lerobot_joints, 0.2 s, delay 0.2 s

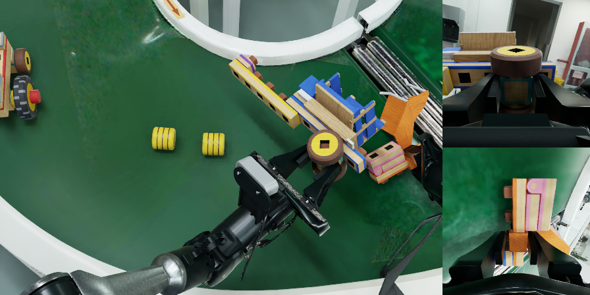R joints -3 119 -75 64 27 -6, 516 -236 34, 62 36 -70, 48 53 70, 30. L joints -45 109 -57 -7 -55 -8, 400 -59 226, 76 -62 18, -64 -74 20, 31. Camera 10 22 1019, 42 9 -90, 20 -98 0
{"right_j1.pos": -3.2, "right_j2.pos": 118.7, "right_j3.pos": -74.8, "right_j4.pos": 63.5, "right_j5.pos": 26.9, "right_j6.pos": -6.4, "right_grip.pos": 43, "left_j1.pos": -44.8, "left_j2.pos": 108.9, "left_j3.pos": -57.4, "left_j4.pos": -6.5, "left_j5.pos": -55.2, "left_j6.pos": -8.4, "left_grip.pos": 44}

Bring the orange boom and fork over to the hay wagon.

{"right_j1.pos": -5.1, "right_j2.pos": 107.6, "right_j3.pos": -76.9, "right_j4.pos": 51.9, "right_j5.pos": 32.4, "right_j6.pos": -3.4, "right_grip.pos": 0, "left_j1.pos": -43.9, "left_j2.pos": 109.0, "left_j3.pos": -56.3, "left_j4.pos": -6.6, "left_j5.pos": -55.1, "left_j6.pos": -10.3, "left_grip.pos": 1}
